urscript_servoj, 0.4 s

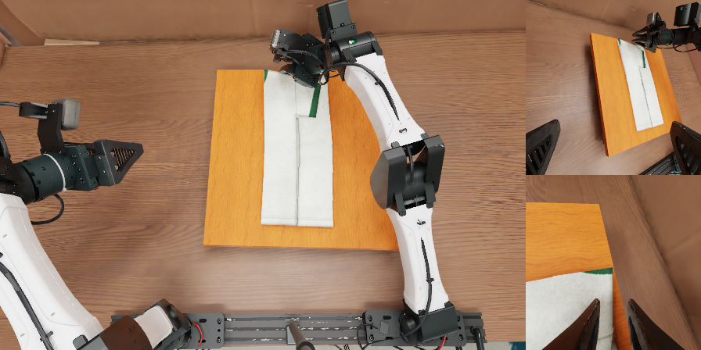R joints 16 150 145 -52 -30 -54, 578 -2 134, 36 62 -70, 93 -27 24, 26. L joints 35 81 93 -86 49 29, 288 290 332, 56 -52 -64, -22 -84 49, 97. Camera 45 32 888, 33 3 -94, -2 -100 -4
servoj([0.2783, 2.6150, 2.5262, -0.9010, -0.5229, -0.9429]) # right
rq_move(187) # right
servoj([0.6057, 1.4203, 1.6278, -1.4998, 0.8511, 0.5059]) # left
rq_move(2) # left

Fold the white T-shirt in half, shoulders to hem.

rq_move(189) # right
servoj([0.6063, 1.4248, 1.6394, -1.5042, 0.8558, 0.5075]) # left
rq_move(0) # left
